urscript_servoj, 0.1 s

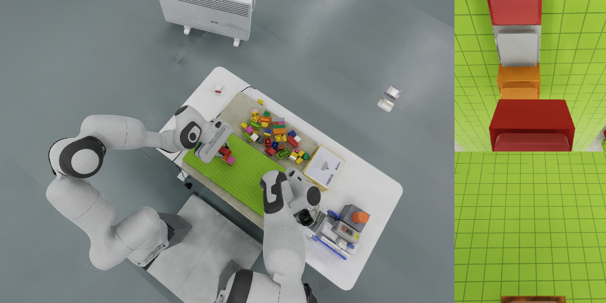R joints 22 20 -5 -130 48 147 -72, 511 -71 122, 0 39 -92, 100 3 2, 31. L joints 78 44 -69 -137 -11 147 -24, 497 208 149, 5 -73 -68, 100 4 3, 31. Camera 257 8 1267, 21 16 -96, 61 -79 0
servoj([0.3812, 0.3485, -0.0940, -2.2656, 0.8444, 2.5743, -1.2488]) # right
rq_move(154) # right
servoj([1.3531, 0.7652, -1.2010, -2.3900, -0.1965, 2.5583, -0.4160]) # left
rq_move(154) # left

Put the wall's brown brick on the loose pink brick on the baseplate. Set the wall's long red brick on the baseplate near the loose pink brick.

servoj([0.3407, 0.3389, -0.0954, -2.3047, 0.8688, 2.5503, -1.3192]) # right
rq_move(255) # right
servoj([1.2306, 0.6484, -1.2136, -2.4388, -0.2155, 2.6513, -0.5377]) # left
rq_move(255) # left
